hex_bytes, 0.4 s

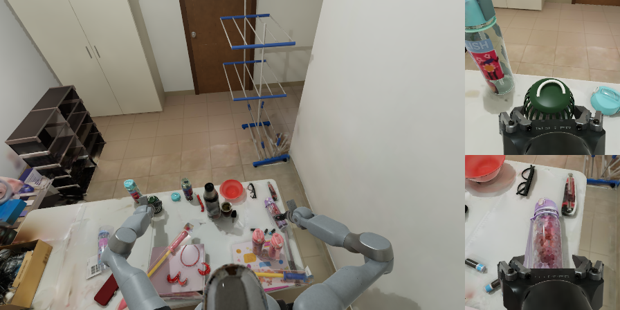R 259 1284 672, -20 85 49, 93 0 36, 83. L -570 1299 780, -19 71 68, 96 0 27, 80. Camera 1375, -2 73 68, 100 3 0

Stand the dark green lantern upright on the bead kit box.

8008008008008008002DD87F8586CF7DE7F58129D4
